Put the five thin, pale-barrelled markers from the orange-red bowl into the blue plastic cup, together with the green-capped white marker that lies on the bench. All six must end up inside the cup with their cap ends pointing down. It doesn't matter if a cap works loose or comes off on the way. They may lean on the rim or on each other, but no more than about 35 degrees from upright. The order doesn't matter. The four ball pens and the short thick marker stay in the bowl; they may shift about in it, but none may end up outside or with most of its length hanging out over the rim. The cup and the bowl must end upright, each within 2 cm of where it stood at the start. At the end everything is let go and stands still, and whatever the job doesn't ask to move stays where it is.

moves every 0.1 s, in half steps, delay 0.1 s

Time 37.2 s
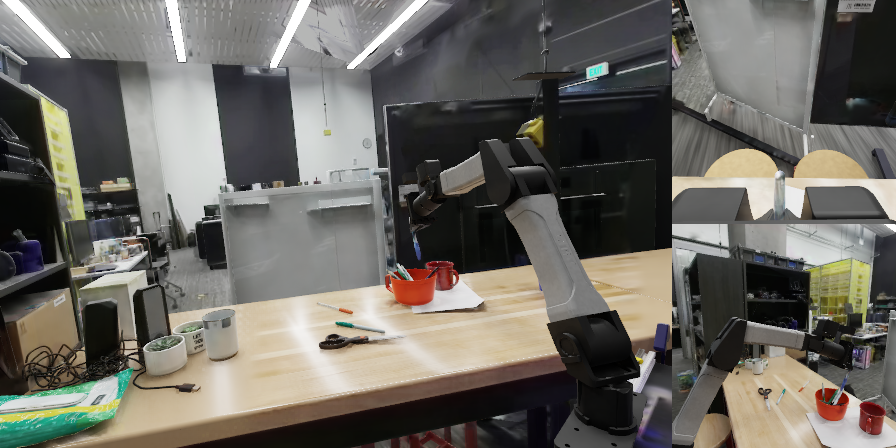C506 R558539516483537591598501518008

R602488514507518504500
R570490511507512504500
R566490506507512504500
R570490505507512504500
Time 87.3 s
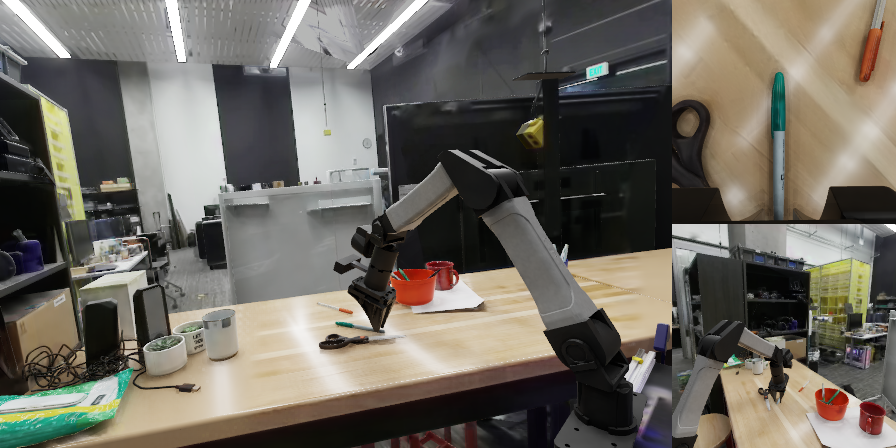C506 R517589449467592519553501585025

R488508508
R490508507
R489506505
R489506505
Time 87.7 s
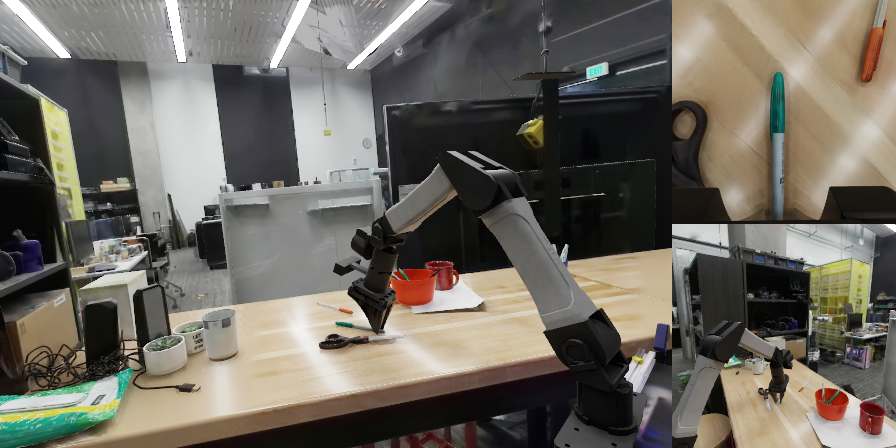C506 R517590449467592519553501585025

R489506505
R489506505
R489506505
R489504505
R489504505
R489504505
R489504505
R489504505
R489504505
R489504505
R489504505
R489504505503500503495
R489504505503500503495
R488504503501500504489
R487504499499498504491
R488504501499498504492
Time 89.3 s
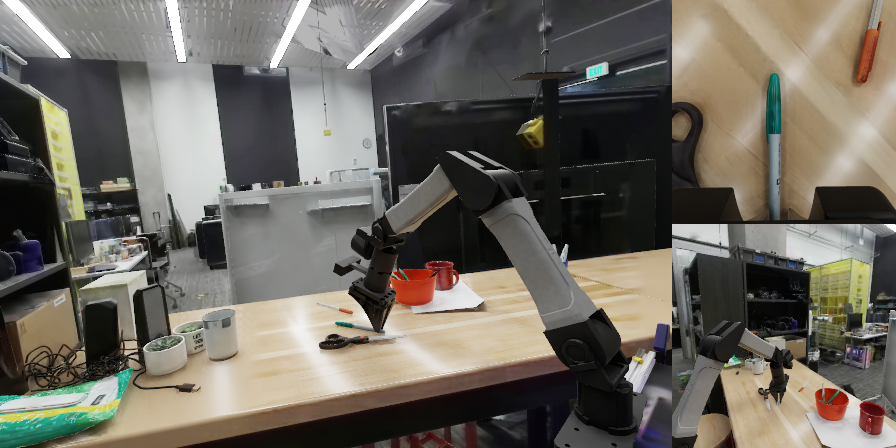C506 R517590450467592521553500585012

R494504495499500502495
R494504495499500502495
R494504495498500501495
R496486495498500501505
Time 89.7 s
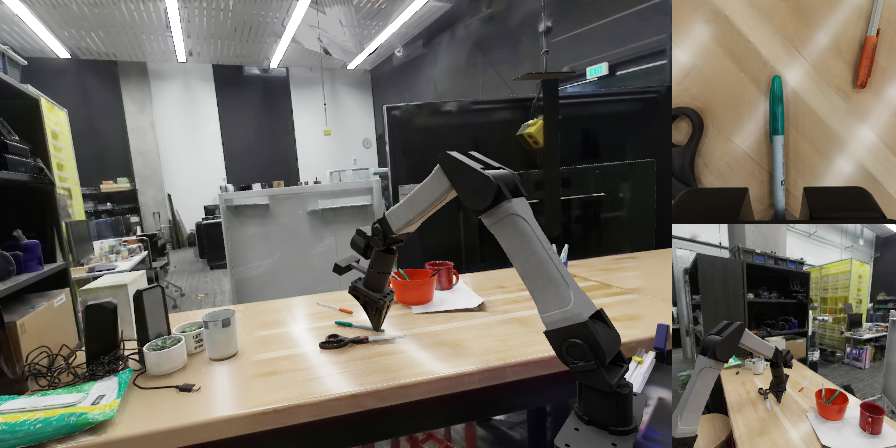C506 R516590451466592522553499585007

R494468495
R498444494
R500418494
R507396496
R517382495
R521402492
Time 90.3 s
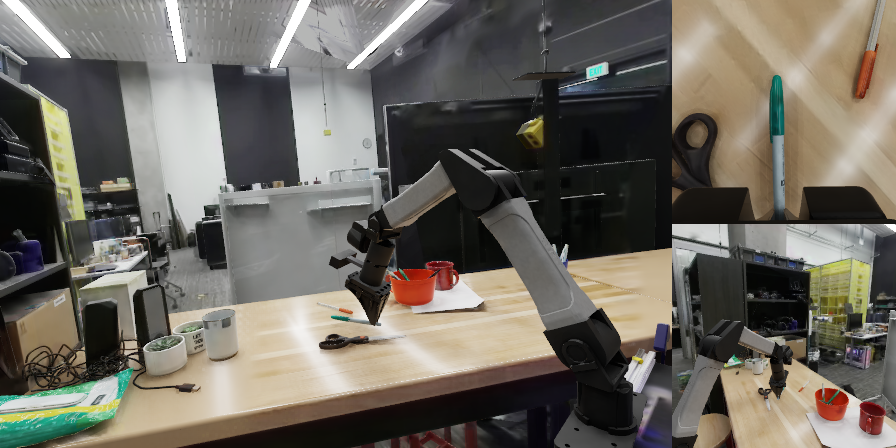C506 R514585451465592520551501586007

R522420489
R520438490
R519446493
R516446497
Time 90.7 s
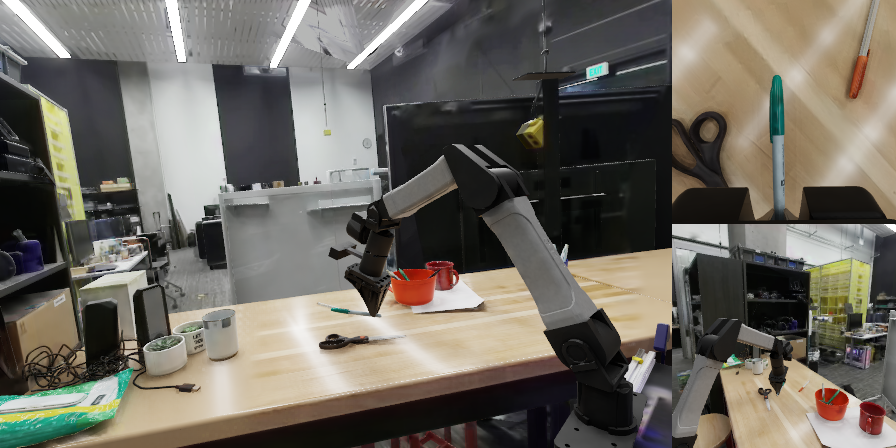C506 R515580449466592519551501586007

R515444500
R509448502505502503500
R505460503
R505482503
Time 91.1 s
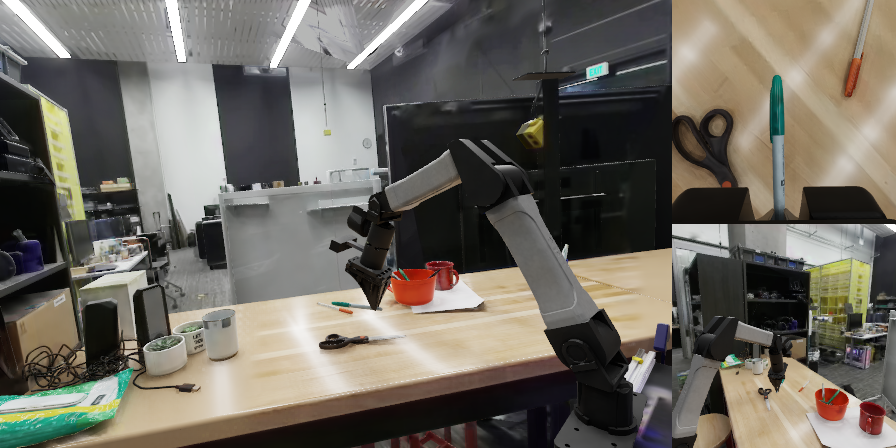C506 R515574449465592520551501586007

R508504500
R508514498
R506514500
R505514503
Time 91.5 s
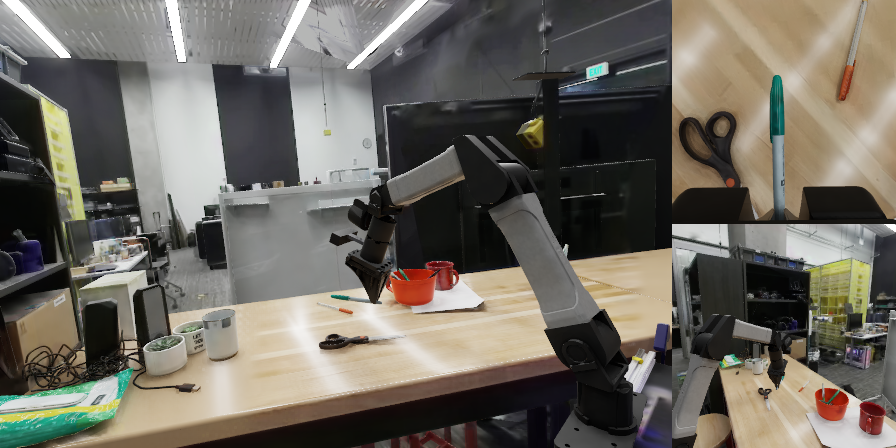C506 R515572449465591521551500586007

R505514503
R502512501
R502512499
R500512500
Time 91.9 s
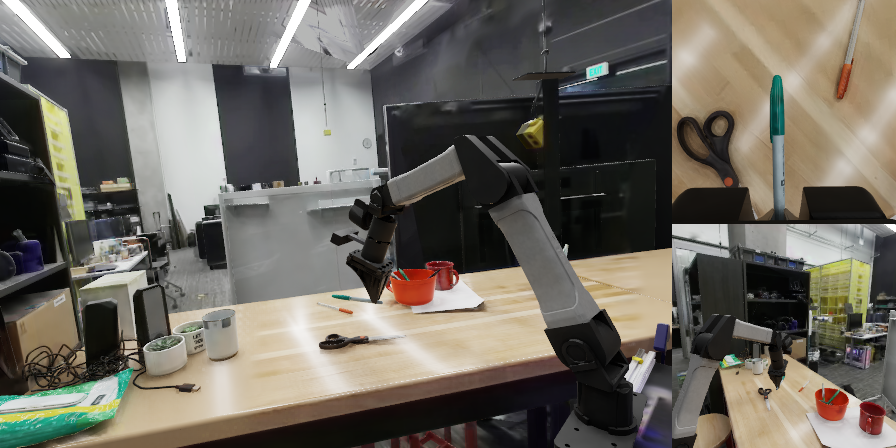C506 R516572449465591521552500586007

R500512500
R500512500
R500510500
R500506500
hold
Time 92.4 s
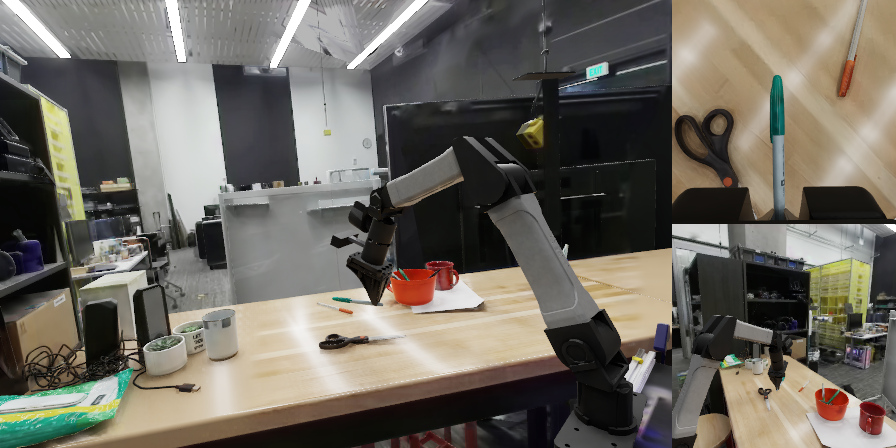C506 R516573449466592520552501586007

hold
hold
hold
hold
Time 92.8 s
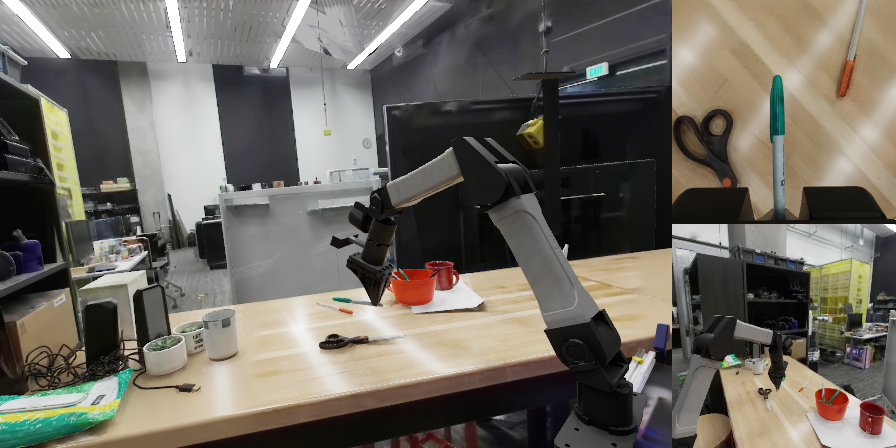C506 R516573449466592520552501585007

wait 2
R521488517505500496500
R542476536512500490500
R542474538512500490500
R555462547515498487500
R559450552519496486500
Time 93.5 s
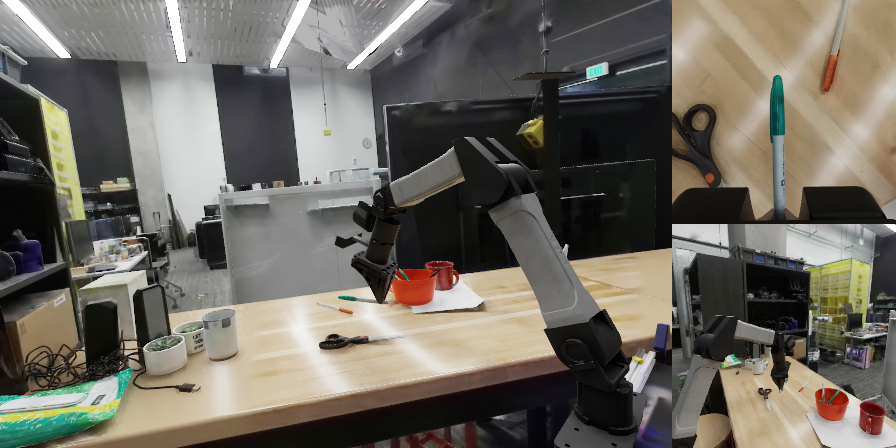C506 R520573452468592523553497585007

R564444556520494484500
R550452542517496487500
R555450538515496485500
R559450537515494481500
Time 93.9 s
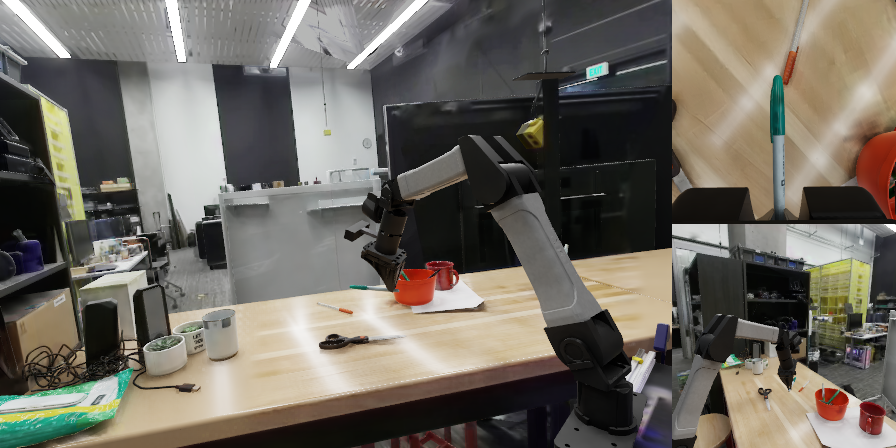C506 R529569460475592530552486584007

R571442544517494479500
R559450537514496483500
R564452535513496482500
R568454532511494480500
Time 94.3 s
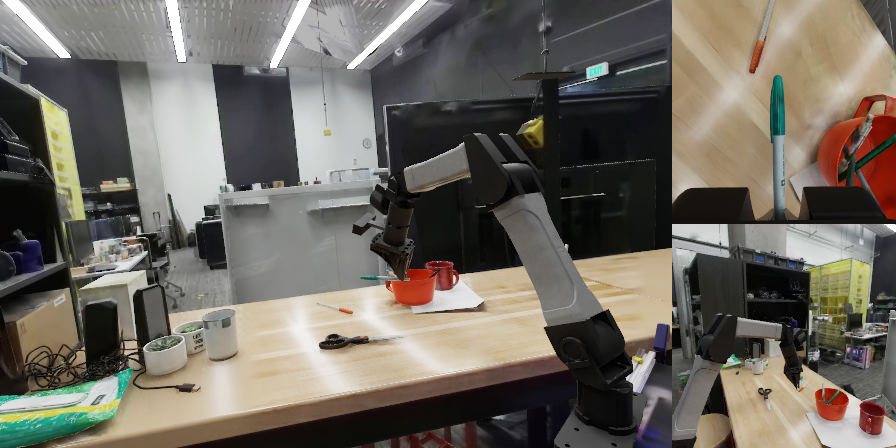C506 R536564466481591536550477584007

R575448537512494478500
R559454531511496482500
R565456529511496480500
R568460526508494477500
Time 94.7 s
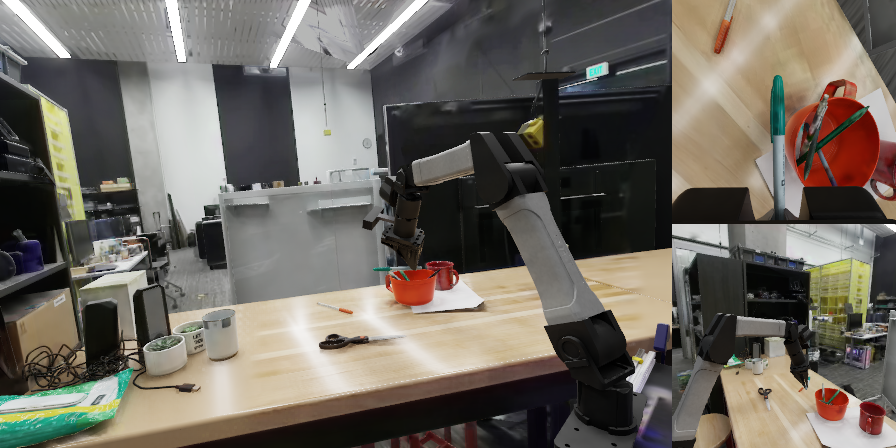C506 R547559472489590542547468582007

R580452531509494474500
R564458527507496481500
R567460524507496479500
R571462521505496476500
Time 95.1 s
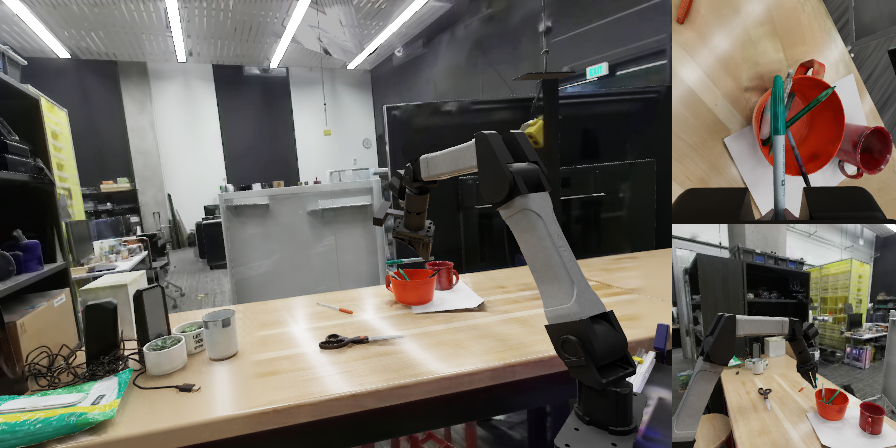C506 R557554477497589546542460581007

R580460525505496474500
R566464518504498478500
R570462519504498478500
R573460516503496476500
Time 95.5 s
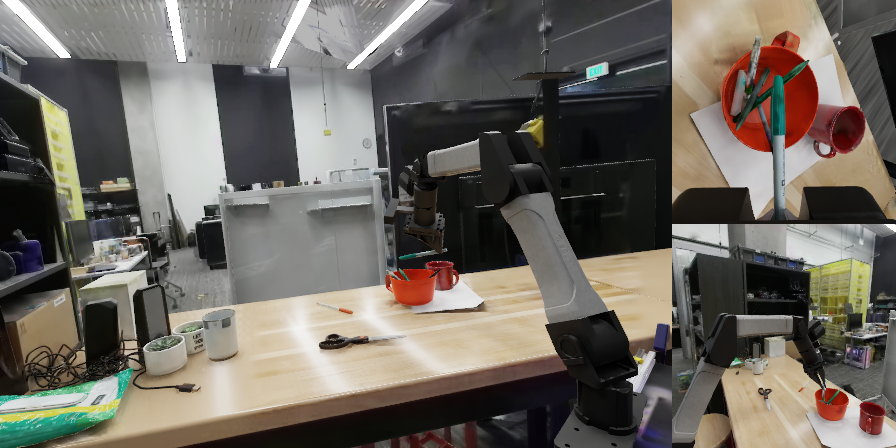C506 R567550481506588548538454580007

R583456520502496472500
R567462516502496479500
R570462513500498477500
R574462510499496475500
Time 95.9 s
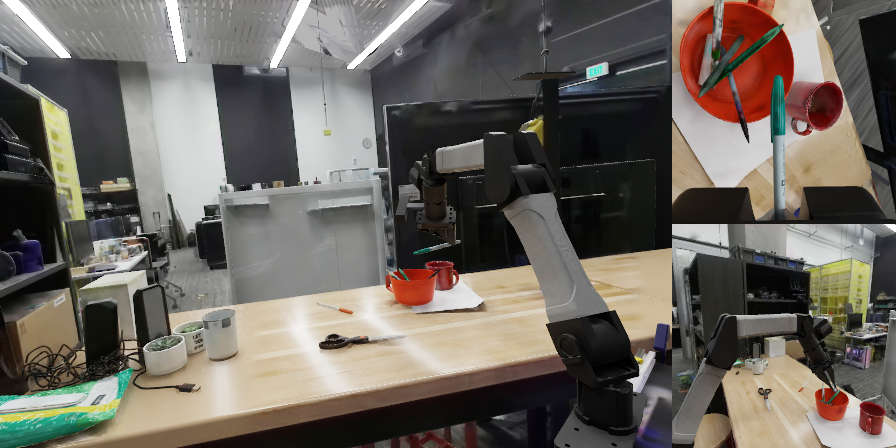C506 R578546484515586550533448579007

R584460511498496471500
R569466507500498477500
R573464506497498476500
R574462506497498474500
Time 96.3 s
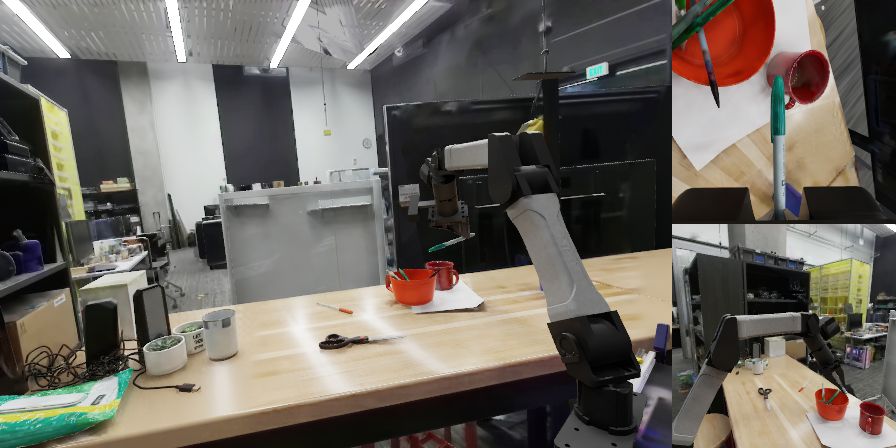C506 R588543486523584550528446579007

R584456509496498472500
R570464503497500476500
R573464500495500474500
R574464497492498473500
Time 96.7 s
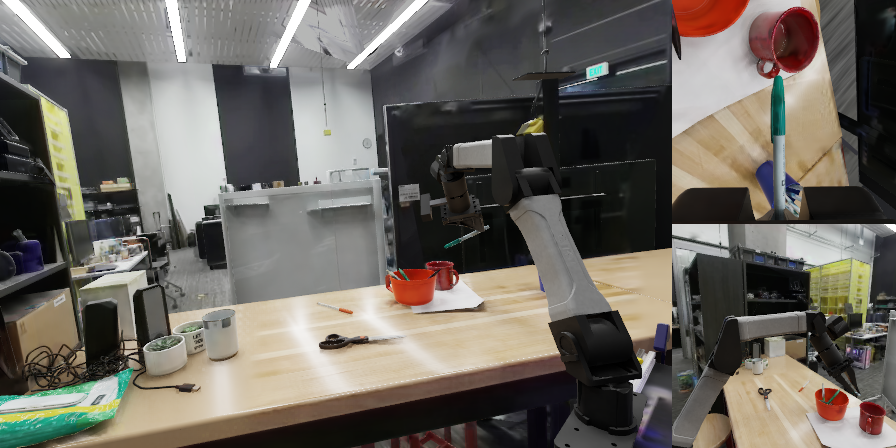C506 R600539487533581549522443579007

R585460500492498471500
R570464498495500476500
R574464495493500475500
R576464495490500474500
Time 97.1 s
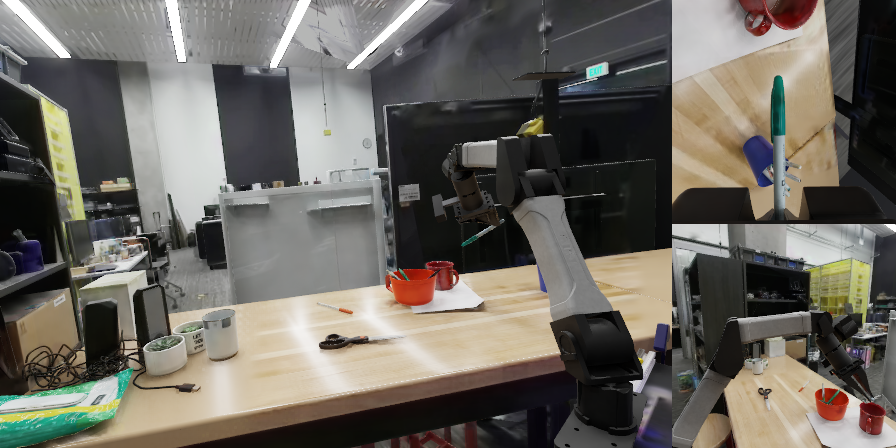C506 R612536488542578546516444581007

R584460496490500472500
R571466494491500478500
R574466489489502476500
R574466489488502474500
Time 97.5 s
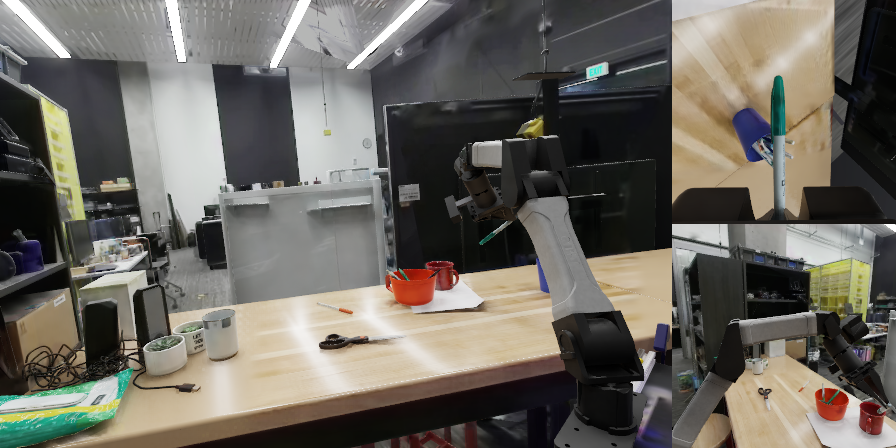C506 R623533487551575542511445583007

R584462488485502471500
R567468487487502477500
R573466485487502477500
R574466483486502475500
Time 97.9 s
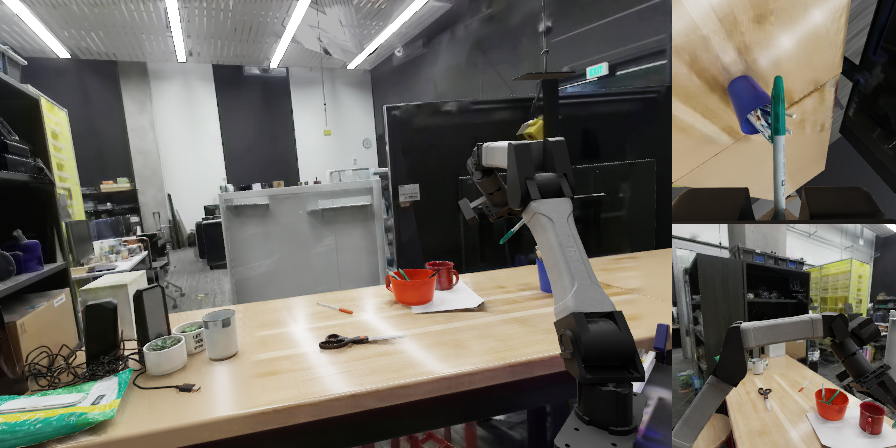C506 R635531486560571537507450586007

R584464482483504471500
R569468486487504477500
R571470486485504477500
R572468483483504476500
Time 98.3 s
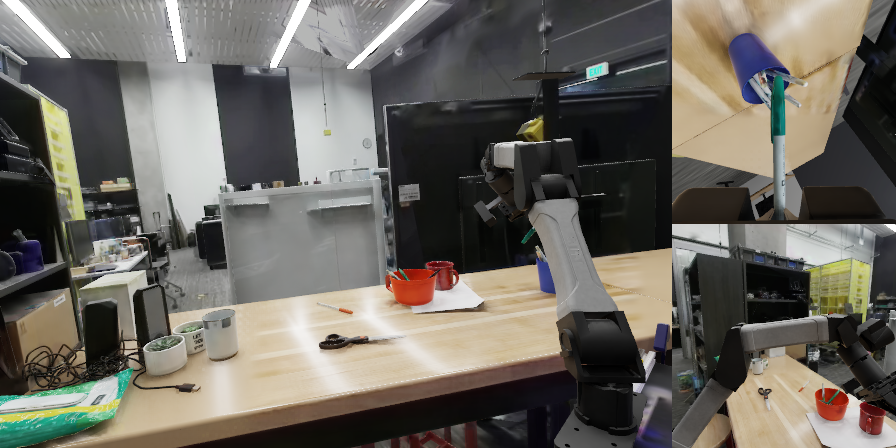C506 R646529483568567529504457590007

R582464480482504474500
R585474477481508472500
R577484480480508475500
R561494487481506478500
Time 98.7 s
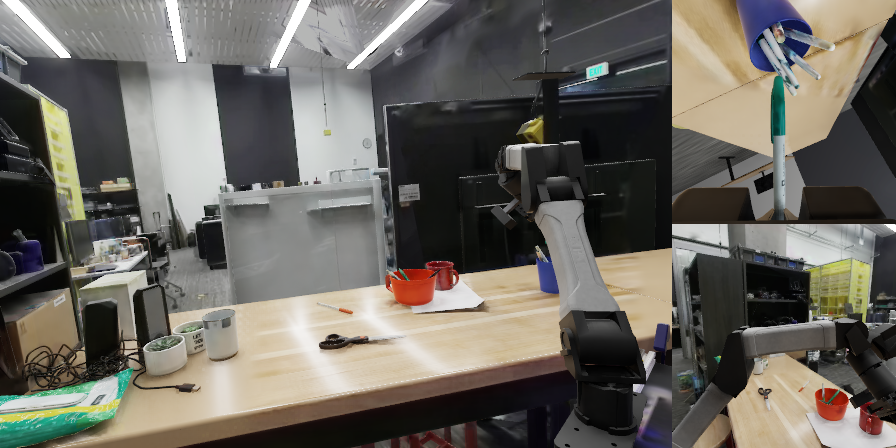C506 R658527480576562521503465594007

R536502496485502485500
R514512504491500490500
R502514508496500493500
R496516509
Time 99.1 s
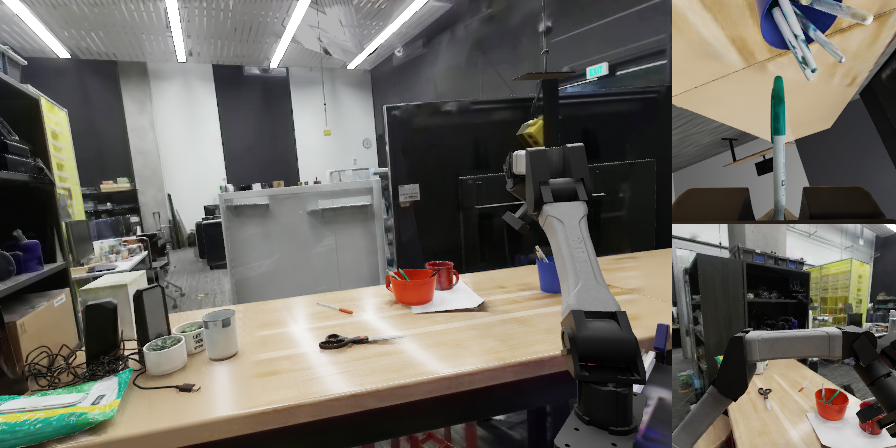C506 R664528478580558515503470595007

R495510510
R495508510
R495508510
R493510510
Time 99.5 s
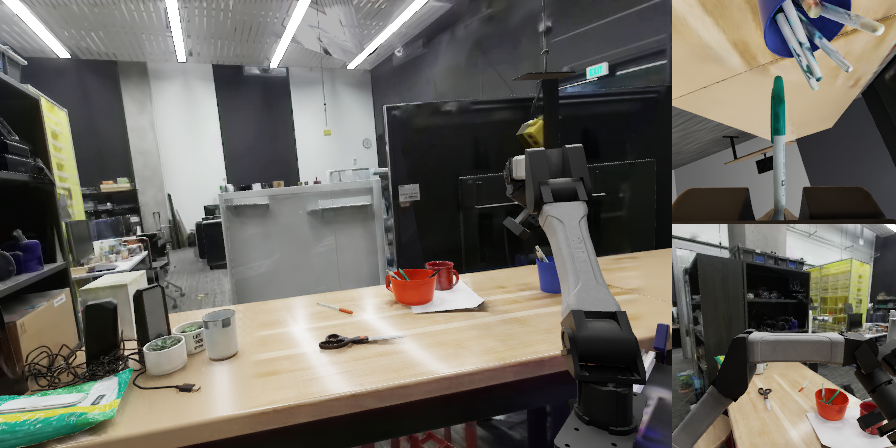C506 R664531479581557514503472596007

R491512511499498498500
R491508511
R490504509
R492500509
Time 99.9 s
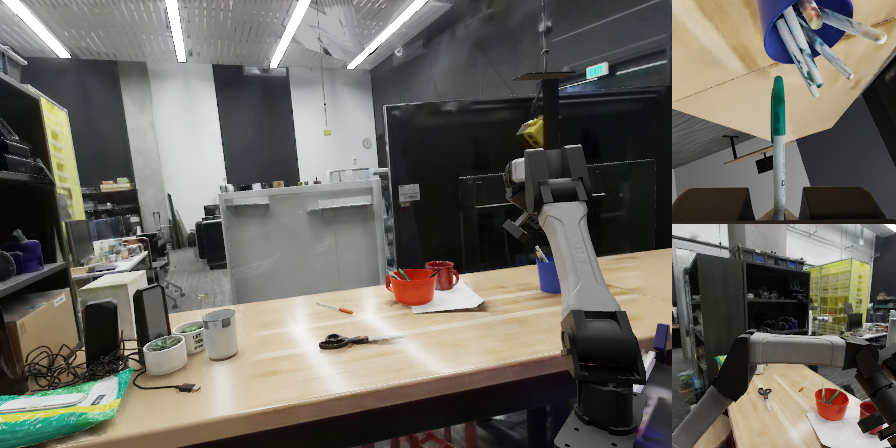C506 R664533479581557514503472596007

R492498507
R492500507
R492500507
R493500504
R495500504
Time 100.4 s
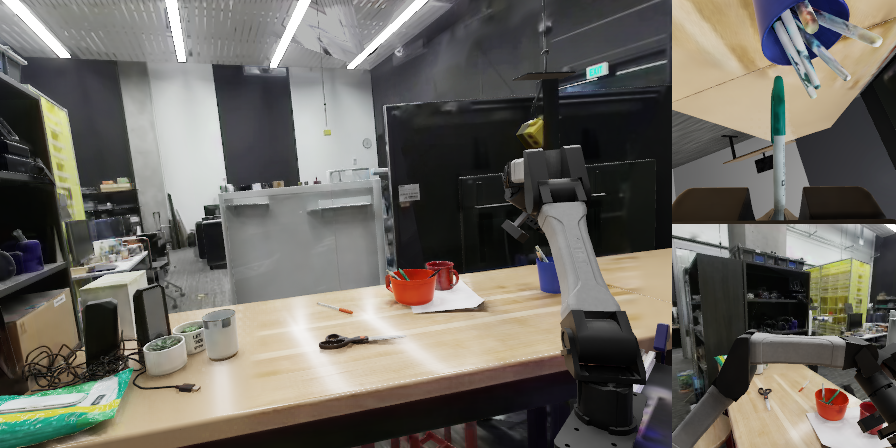C506 R663533480581557515503471596007

hold
hold
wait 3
R495522506
R489548513
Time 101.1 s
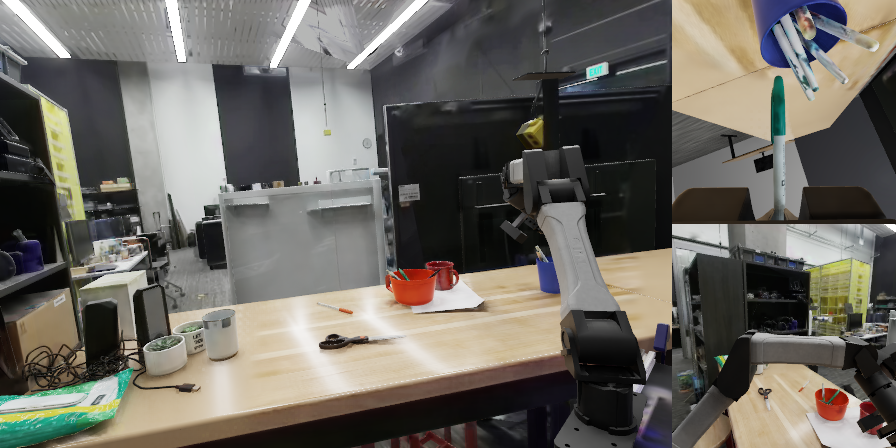C506 R663533481581556515502472596007

R483572521
R479582527
R478580531
R479576529508502500500
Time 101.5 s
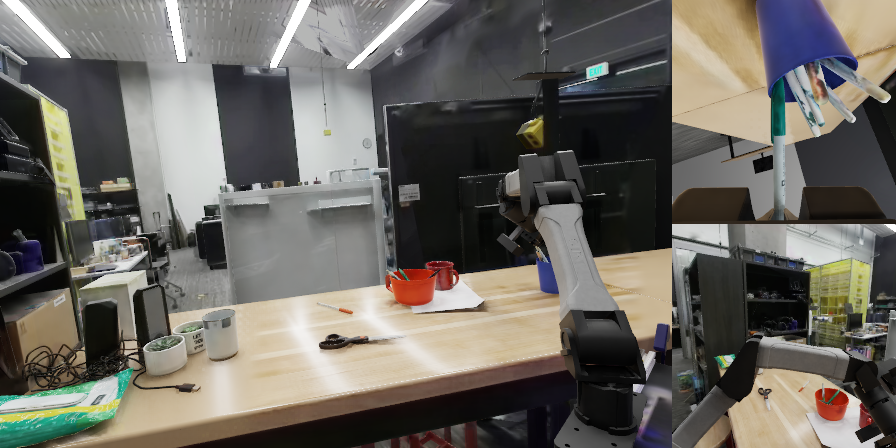C506 R661544483582556513502475597007

R481576526507500502500
R483564521507500502500
R491532513509502502514
R498508509510502499514
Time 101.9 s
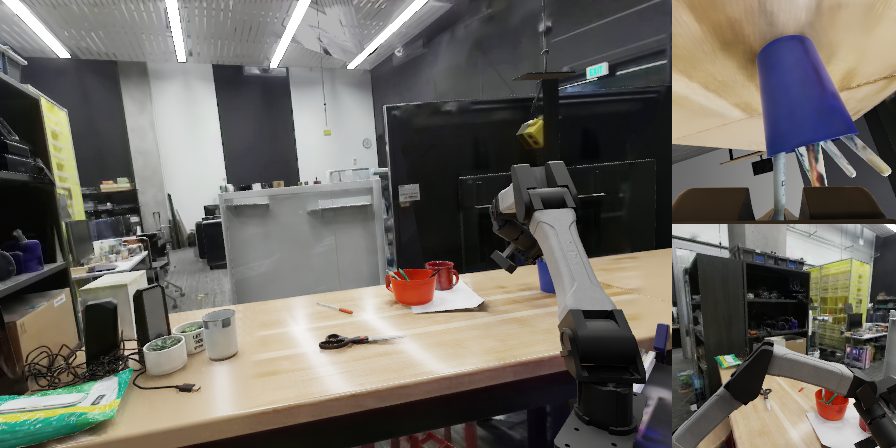C506 R657556486581557513501476597008

R501496504510502499511
R501496502508502500500
hold
hold
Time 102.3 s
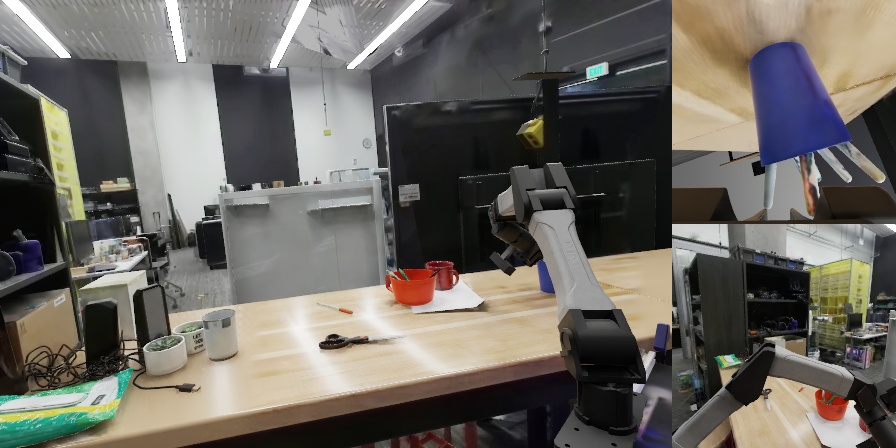C506 R657557487581556515501473596020

R499496498
R482484495
R462472492
R444458487
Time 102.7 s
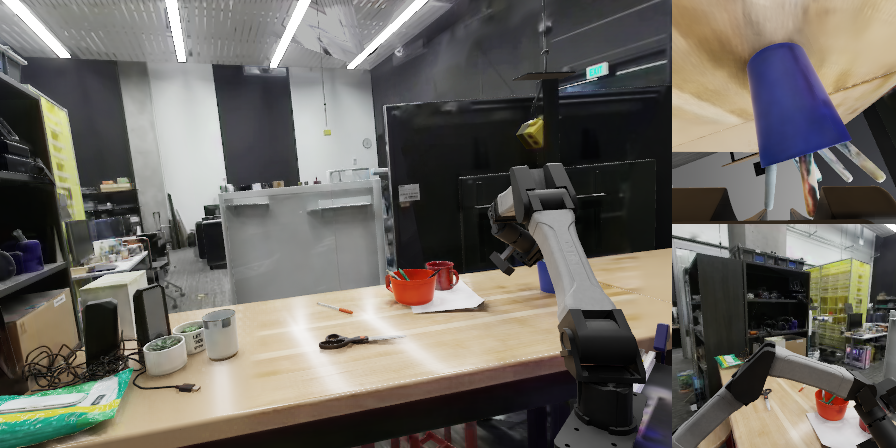C506 R657557487581556515502472596020

R435444483
R433418478
R438394474
R447380474506504498500
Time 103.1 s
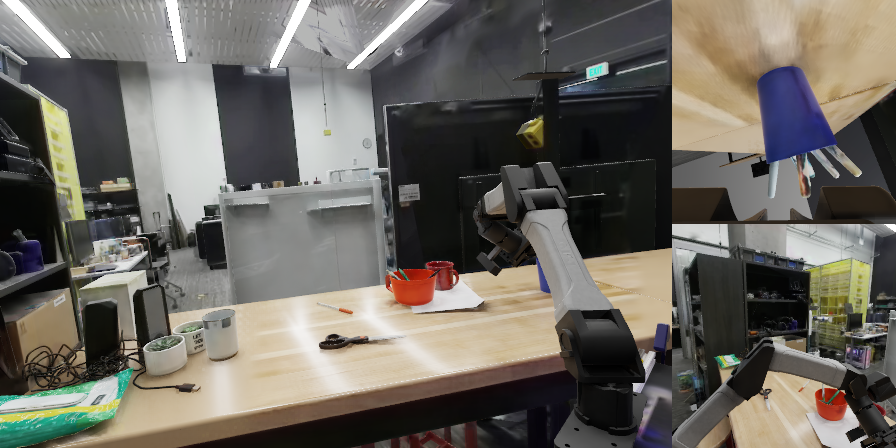C506 R646555487581557515501475597020

R452378472506504498500
R471406471
R488438472
R499462475
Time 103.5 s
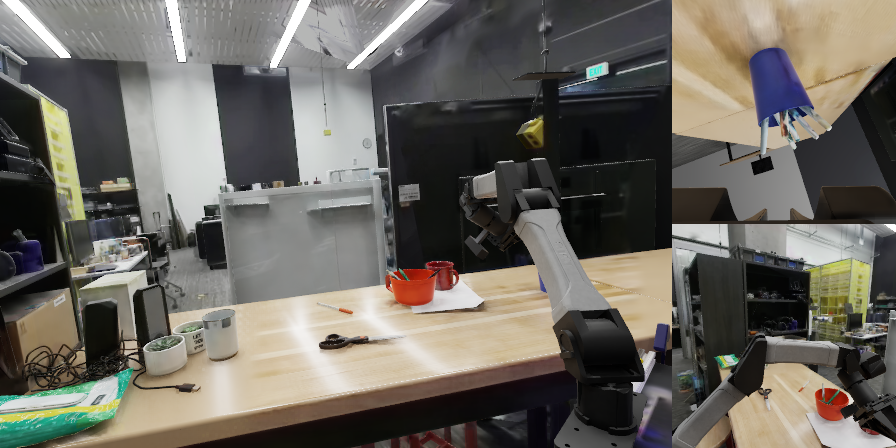C506 R639543487581556516501472596020

R501470481
R502468487
R503466489
R504466491
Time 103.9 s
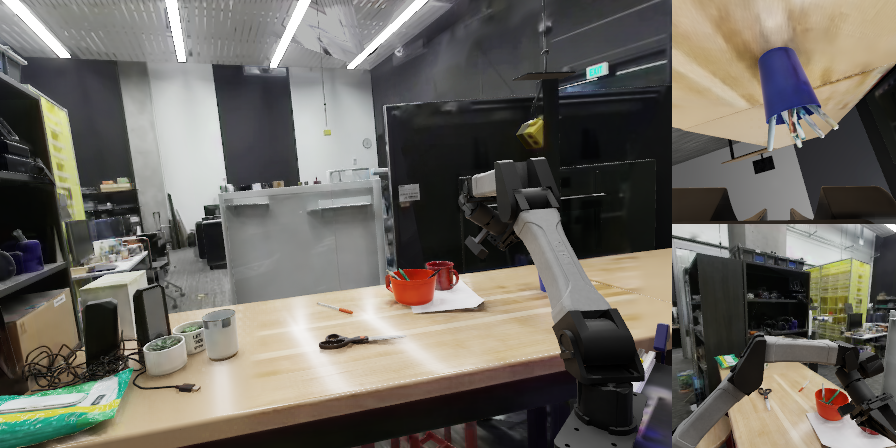C506 R638543485581557514501475597020

R502468493506500500500
R501476496
R502488499
hold
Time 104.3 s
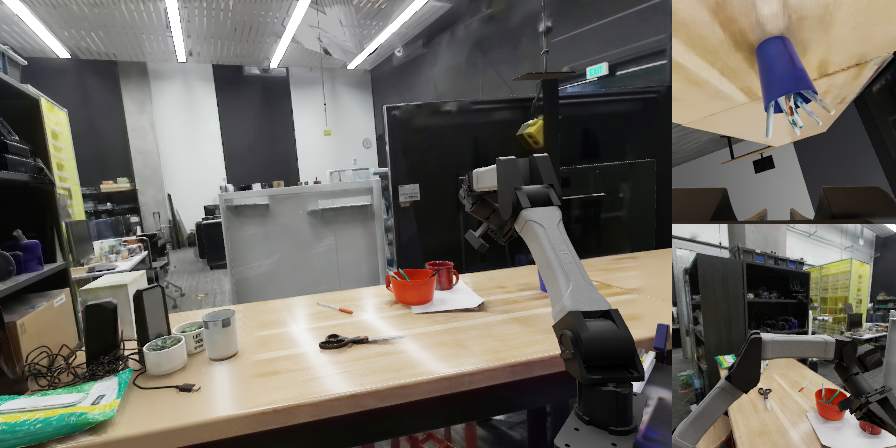C506 R638538484581556515501472596020

R502510501
R502512501
R502512501
R502512501
R501512502
R501512502
R500510500
R501510502
R502510499
R500510500
R501510502
R501508502
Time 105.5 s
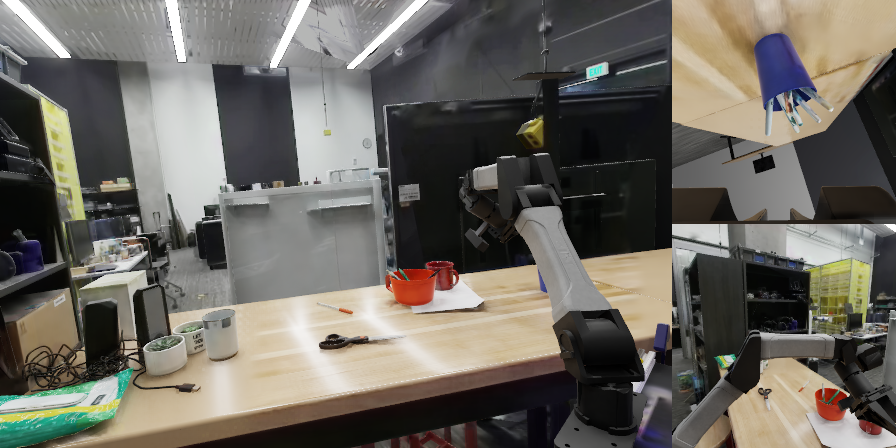C506 R638538484581556515502471596020

R499506502
R499506502
R499506502
R501506502
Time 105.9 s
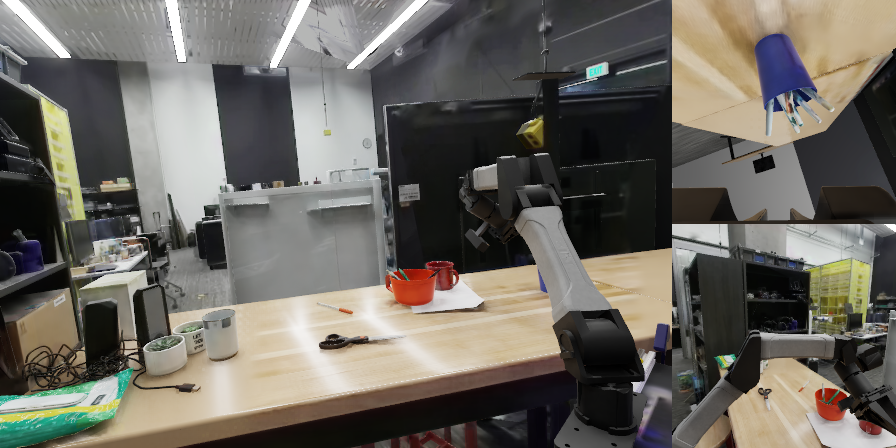C506 R638538484581556515502472596020

R499506502
R499504502
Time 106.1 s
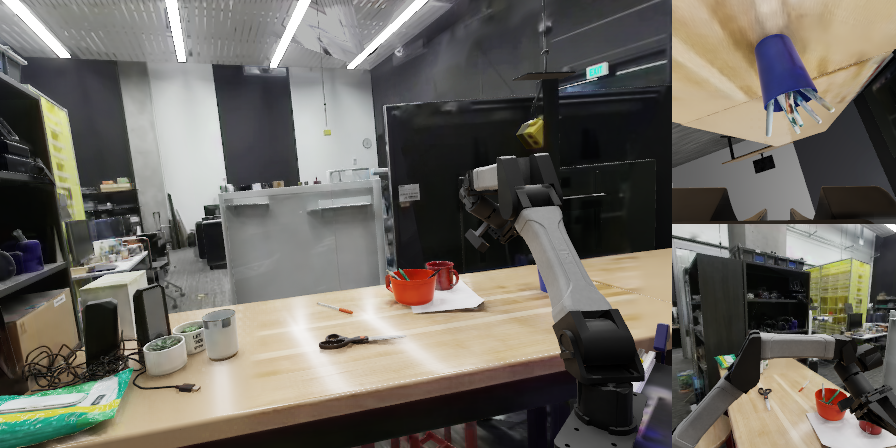C506 R638538484581556515502472596020

done
